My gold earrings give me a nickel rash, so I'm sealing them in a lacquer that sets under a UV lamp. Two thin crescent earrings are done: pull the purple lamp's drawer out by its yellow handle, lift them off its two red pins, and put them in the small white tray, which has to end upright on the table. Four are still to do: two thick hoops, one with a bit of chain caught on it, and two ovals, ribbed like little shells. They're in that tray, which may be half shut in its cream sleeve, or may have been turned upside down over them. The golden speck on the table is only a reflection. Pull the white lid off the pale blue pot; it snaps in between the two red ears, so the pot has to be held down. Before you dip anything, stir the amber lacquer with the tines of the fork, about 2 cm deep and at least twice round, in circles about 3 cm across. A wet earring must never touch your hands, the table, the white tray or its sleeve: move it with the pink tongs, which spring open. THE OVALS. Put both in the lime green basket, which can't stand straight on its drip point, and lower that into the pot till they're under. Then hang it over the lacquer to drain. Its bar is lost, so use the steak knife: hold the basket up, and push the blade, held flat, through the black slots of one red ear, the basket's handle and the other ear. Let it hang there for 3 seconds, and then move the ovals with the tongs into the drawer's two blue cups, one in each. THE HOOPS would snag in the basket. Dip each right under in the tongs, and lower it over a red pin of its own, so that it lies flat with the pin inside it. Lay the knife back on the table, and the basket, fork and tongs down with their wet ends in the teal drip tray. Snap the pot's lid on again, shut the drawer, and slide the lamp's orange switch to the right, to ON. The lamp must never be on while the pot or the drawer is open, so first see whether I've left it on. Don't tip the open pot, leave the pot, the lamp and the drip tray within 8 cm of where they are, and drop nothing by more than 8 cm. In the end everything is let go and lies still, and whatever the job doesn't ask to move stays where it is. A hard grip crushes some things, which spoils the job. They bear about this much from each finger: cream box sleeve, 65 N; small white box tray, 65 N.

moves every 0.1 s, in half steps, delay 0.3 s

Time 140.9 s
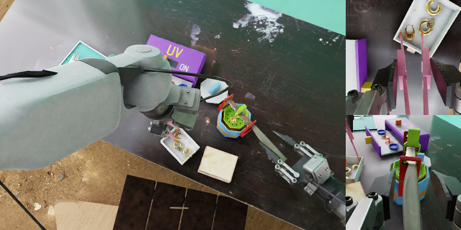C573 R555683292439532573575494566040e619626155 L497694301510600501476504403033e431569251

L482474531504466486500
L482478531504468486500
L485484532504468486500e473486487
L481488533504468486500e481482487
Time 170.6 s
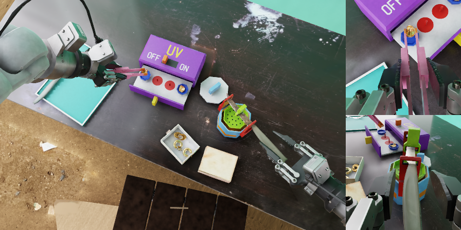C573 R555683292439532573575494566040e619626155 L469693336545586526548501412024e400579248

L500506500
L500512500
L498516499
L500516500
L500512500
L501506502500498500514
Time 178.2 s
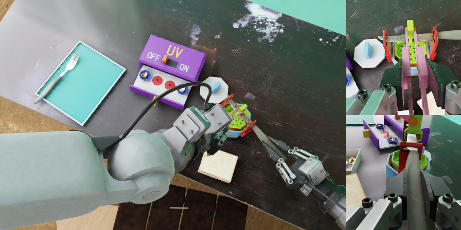C573 R556688292440532573575492565018e619628155 L529673299550575543563501423022e412572250

R538498453
R534498454
R534498454
R534496454
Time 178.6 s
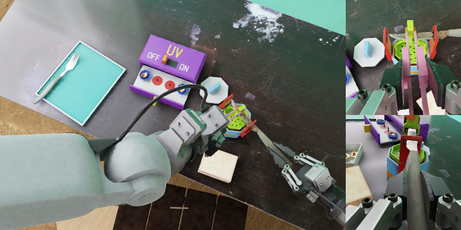C573 R559688287441534573575491565018e620625151 L529674299551575543564501423022e411573250

R520496471
R517498474
R517496472
R524498470
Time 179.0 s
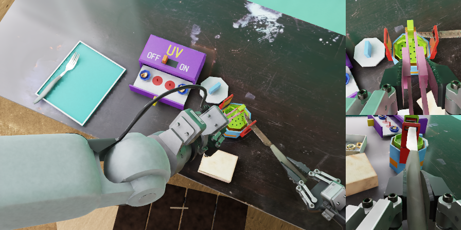C573 R566688279441534573575490565018e621622144 L528674299551575543564501423022e411573250

R512496484
R509496487
R508496485
R512496484
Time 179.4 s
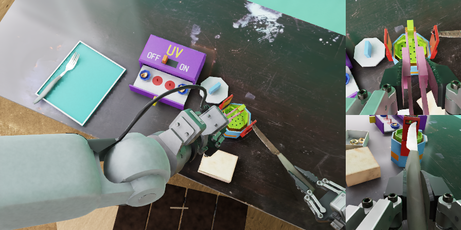C573 R570688274441534573575490565018e621620140 L528674299551575543564501423022e411573250

R508496485
R508494485
R508496485
R509496487
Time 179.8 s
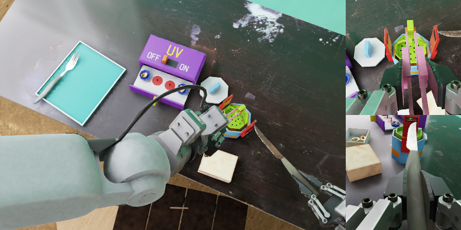C573 R572688272441534573575490565018e621619138 L528674299551575543564501423022e411573250

R504496493
R501496498
R499496498
R499496498
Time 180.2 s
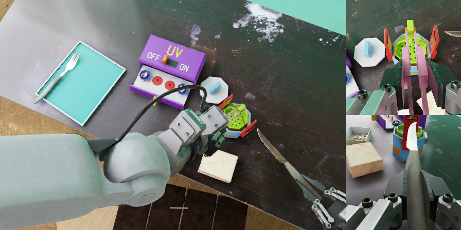C573 R573688270441534573575491565018e621618136 L528674299551575543564501423022e411573250

R499496498
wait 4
R526508488501496502490 L502478499501498498490
R551520476499494502490 L501458498
R556526485 L505460496
R550534493496500501490 L490472486502498499490
R551542495495496504490 L473484473
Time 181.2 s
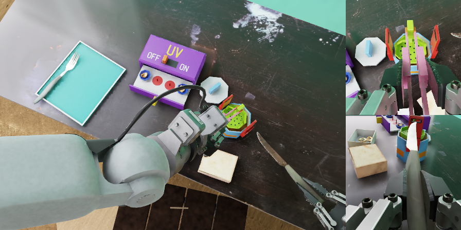C573 R575688267438533571573491567018e621618136 L528672299551574544565501424022e410572250

R566558497492498502490 L466484464e453504483
R546538501 L478492477e468508491
R544536499496502501490 L474496477
R547542496497498503490 L460498470
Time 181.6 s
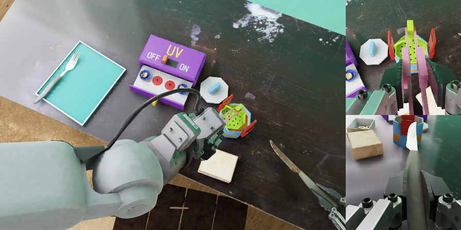C573 R585694265436533569572495570018e621621139 L525667296550574545566501425022e406570247

R563556495494498502490 L446498466
R546538499 L468500476
R532532503e493530512 L463500501497498497490e453522483
R521534500498500501490e490536516 L446498521496498495490e434534474
